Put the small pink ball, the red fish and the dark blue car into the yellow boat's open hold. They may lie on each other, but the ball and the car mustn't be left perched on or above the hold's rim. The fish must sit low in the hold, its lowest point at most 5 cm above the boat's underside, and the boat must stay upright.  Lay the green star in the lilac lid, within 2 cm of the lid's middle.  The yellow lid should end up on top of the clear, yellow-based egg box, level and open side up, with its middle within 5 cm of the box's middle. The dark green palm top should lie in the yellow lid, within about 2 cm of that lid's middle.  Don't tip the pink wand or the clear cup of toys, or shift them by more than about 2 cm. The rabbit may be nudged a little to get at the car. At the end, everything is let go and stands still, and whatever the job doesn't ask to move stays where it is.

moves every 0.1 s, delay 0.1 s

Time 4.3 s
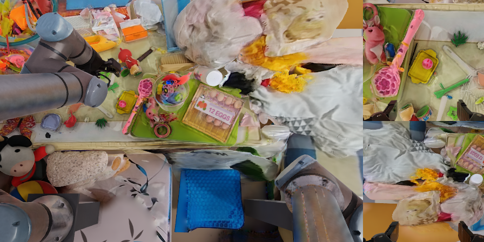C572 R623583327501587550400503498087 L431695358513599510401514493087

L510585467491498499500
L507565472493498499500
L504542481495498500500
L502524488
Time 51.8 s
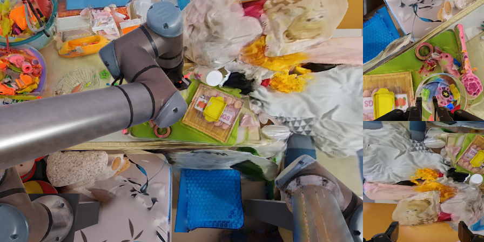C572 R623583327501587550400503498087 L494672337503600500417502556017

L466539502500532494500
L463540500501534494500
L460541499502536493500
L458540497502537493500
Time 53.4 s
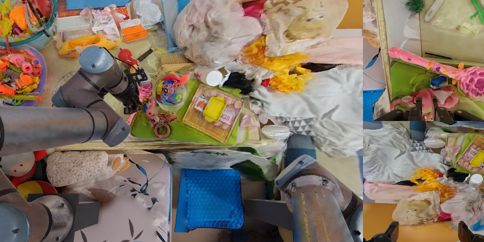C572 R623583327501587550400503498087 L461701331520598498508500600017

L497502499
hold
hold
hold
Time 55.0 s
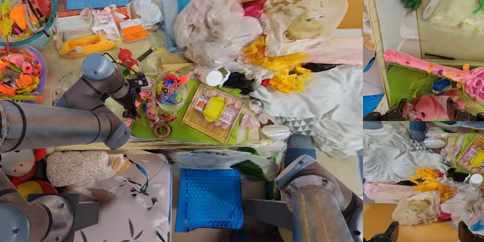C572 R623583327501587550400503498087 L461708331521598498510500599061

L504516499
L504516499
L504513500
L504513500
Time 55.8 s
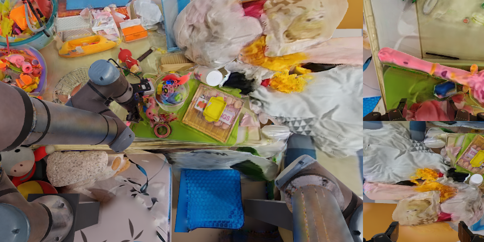C572 R623583327501587550400503498087 L463715330521598498510500599061

L504514500
L504513500
L504512500
L503510500
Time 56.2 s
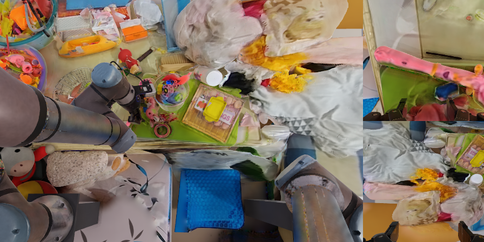C572 R623583327501587550400503498087 L463718330521598498510500599061

L503509500
L503508500
L503508500
L503507500
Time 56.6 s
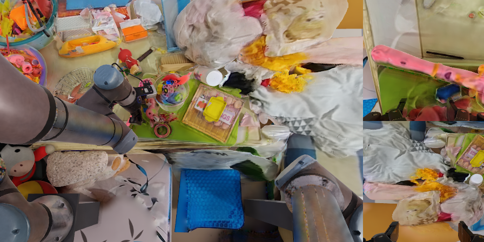C572 R623583327501587550400503498087 L464721330521598498510500599061

L502506500
L502506500
L502505500
L502504501
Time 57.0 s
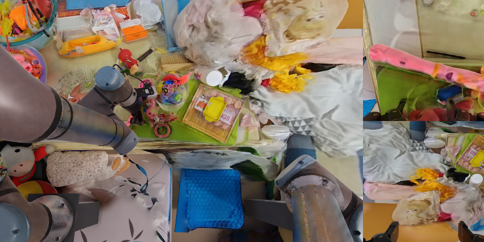C572 R623583327501587550400503498087 L464722330521598498510500599061

L502504501
L502504501
L502504500
L502504500
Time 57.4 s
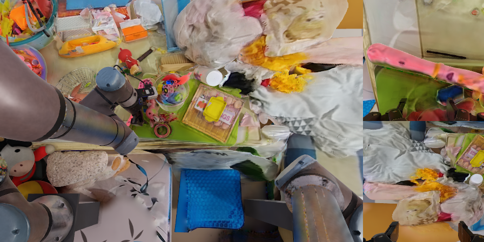C572 R623583327501587550400503498087 L465723330521598498510500599061

L502504500
L502504500
L501504501
L501504501
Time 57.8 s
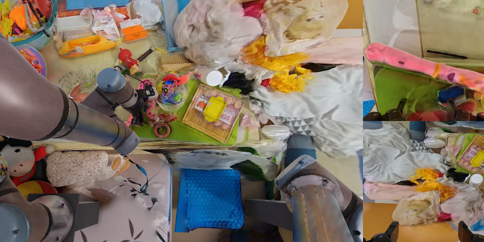C572 R623583327501587550400503498087 L465725330521598498510500599061

L501503501
L501502501
hold
hold
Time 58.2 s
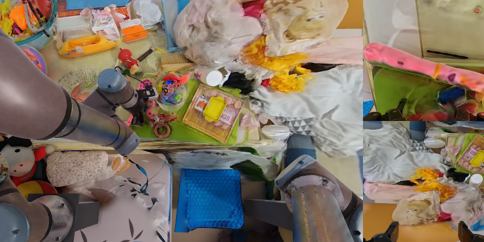C572 R623583327501587550400503498087 L465725330521598498510500599061

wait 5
L500501499
hold
hold
L500502499
hold
L499502496
L499502492
L498502488
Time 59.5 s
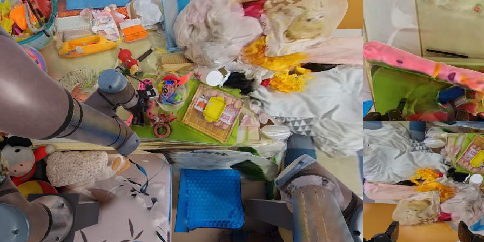C572 R623583327501587550400503498087 L465726329521598498510500599061

L497502485
L496501483
L495501482
L495500481
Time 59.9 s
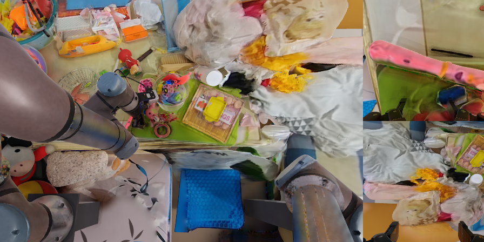C572 R623583327501587550400503498087 L465726327521598498510499599062

L494500478
L495499482
L496499485
L496499487
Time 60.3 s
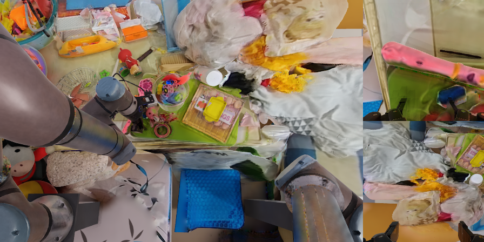C572 R623583327501587550400503498087 L464726322521598498510500599062

L497499489
L497499490
L498498490
L498498491
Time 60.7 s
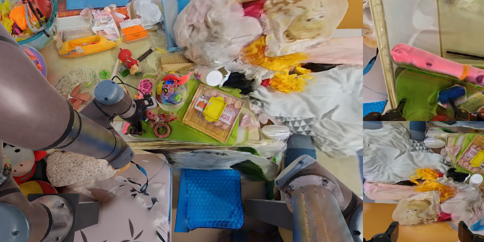C572 R623583327501587550400503498087 L463726320521598498510500599062

L499498492
L499499493
L499499494
L500499494
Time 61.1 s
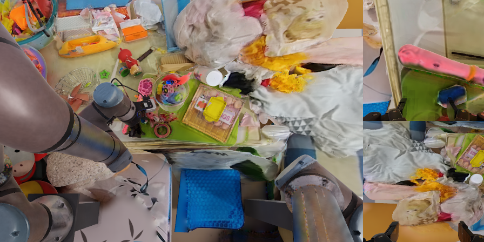C572 R623583327501587550400503498087 L463726318520598498510500599061

L500499495
L500499495
L500499496
L500499497
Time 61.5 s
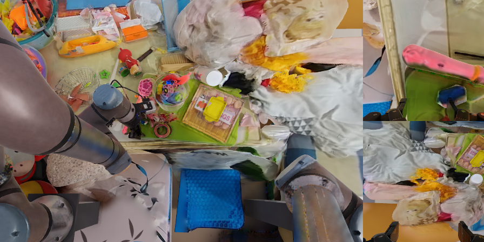C572 R623583327501587550400503498087 L463726316521598498510500599061

L500499497
L500499497
L500499497
L499500496
